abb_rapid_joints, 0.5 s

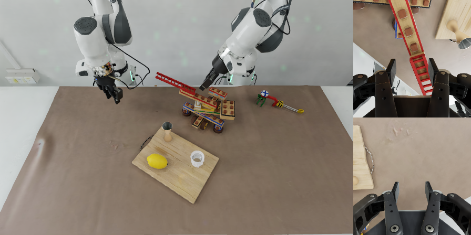R joints 2 -19 8 -131 3 112 46, 445 -316 219, -1 0 -100, -60 -80 0, 50. L joints -44 -15 10 -125 -23 117 -83, 406 80 265, -8 -41 -91, 88 -45 13, 50. Camera 1043 -50 897, -59 1 -81, 1 100 1
T_ROB_R: MoveAbsJ [2.0,-18.5,8.0,-130.5,2.8,112.3,46.3], vmax, fine, tool0;
T_ROB_R: g_MoveTo 49.5;
T_ROB_L: MoveAbsJ [-43.5,-14.9,9.5,-124.7,-23.2,117.4,-83.3], vmax, fine, tool0;
T_ROB_L: g_MoveTo 49.9;

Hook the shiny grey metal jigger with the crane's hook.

T_ROB_R: g_MoveTo 49.8;
T_ROB_L: MoveAbsJ [-43.5,-29.0,20.5,-135.1,-15.2,111.6,-35.6], vmax, fine, tool0;
T_ROB_L: g_MoveTo 50.0;
